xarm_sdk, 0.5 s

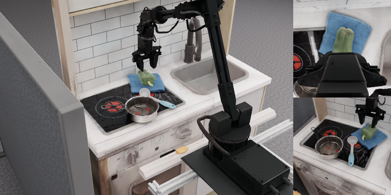R 383 -13 81, 0 0 -100, -4 -100 0, 38. Camera -462 528 651, 69 -44 -57, -54 -84 0
arm.set_servo_cartesian([382.8, -13.3, 80.9, -179.9, -0.2, -2.2])
arm.set_gripper_position(582)

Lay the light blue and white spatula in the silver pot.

arm.set_servo_cartesian([301.4, -10.7, 85.3, -179.7, 0.8, 10.8])
arm.set_gripper_position(544)
